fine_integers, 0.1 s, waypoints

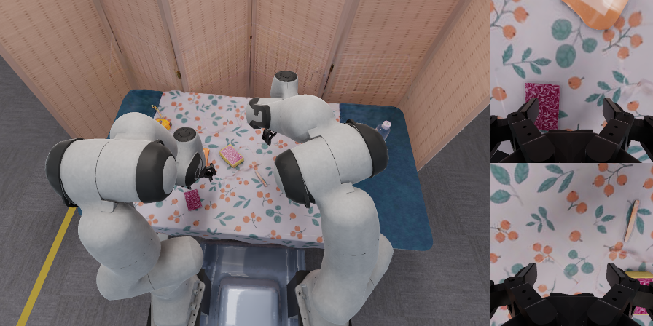R 565 -95 136, 0 0 -100, -67 74 0, 85. L 381 211 62, -1 -1 -100, 42 -91 0, 78. Camera -136 12 1105, 51 2 -86, 3 -100 0
56492,-9517,13619,11282,-29287,-27,8496,38065,21113,6216,30638,6771,-191,7779

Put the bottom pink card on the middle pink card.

56493,-9517,13622,11203,-29324,-88,8480,34327,23877,5259,30806,6131,-67,7842
